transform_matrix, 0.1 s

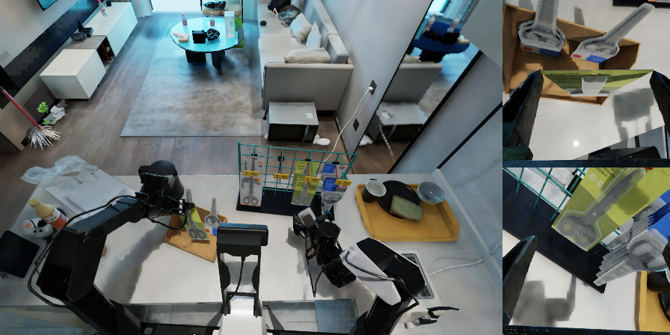R 383 -210 270, 94 10 -32, 26 -83 49, 100. L 374 237 279, 52 -29 -80, -10 -95 28, 83. Camera -43 -19 1051, 62 2 -79, 6 -100 1
right matrix: 0.213 0.255 0.943 0.383 0.546 -0.832 0.102 -0.210 0.810 0.493 -0.317 0.270; gripper: 0.100
left matrix: 0.850 -0.104 0.516 0.374 0.062 -0.954 -0.295 0.237 0.523 0.282 -0.804 0.279; gripper: 0.083

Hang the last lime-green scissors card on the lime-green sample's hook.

right matrix: 0.149 0.326 0.933 0.375 0.658 -0.737 0.153 -0.176 0.738 0.592 -0.324 0.267; gripper: 0.101
left matrix: 0.854 -0.021 0.519 0.372 0.195 -0.913 -0.358 0.213 0.482 0.408 -0.776 0.283; gripper: 0.042
